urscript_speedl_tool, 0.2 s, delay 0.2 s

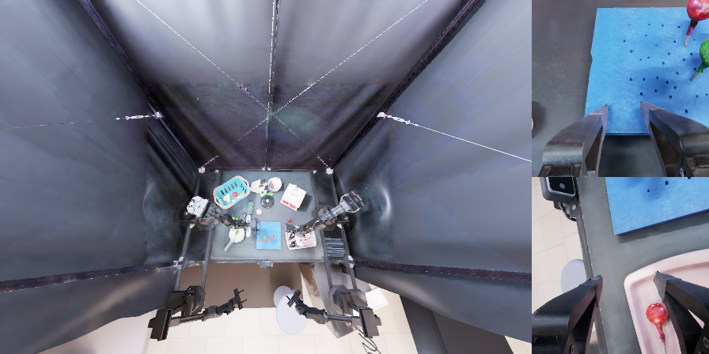R 206 1177 58, -51 76 -39, 14 52 84, 49. L -15 1213 176, 82 58 2, 3 0 -100, 32. Camera 1246, 3 90 44, 100 -3 0

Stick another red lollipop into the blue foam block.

speedl(in_tool([-0.037, -0.001, -0.039, -0.38, -0.58, -0.08]), a=5) # right
rq_move(49) # right
speedl(in_tool([0.000, 0.000, 0.000, 0.00, 0.00, 0.00]), a=5) # left
rq_move(128) # left
